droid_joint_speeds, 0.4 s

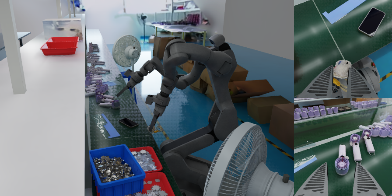R joints -56 -28 15 -111 84 -79 -63, 479 -418 130, 69 -19 -70, -27 -96 0, 83. L joints -51 36 142 -142 -150 -4 50, 238 72 67, 30 -9 -95, -30 -95 0, 44. Base. Camera 286 1575 816, -1 -94 -34, -100 1 0

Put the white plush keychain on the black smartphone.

[0.00, 0.00, 0.00, 0.00, 0.00, 0.00, 0.00, 0.30, 0.02, -0.10, -0.10, 0.15, -0.07, 0.10, -0.06, 0.73, 0.000, 0.000, 0.000]
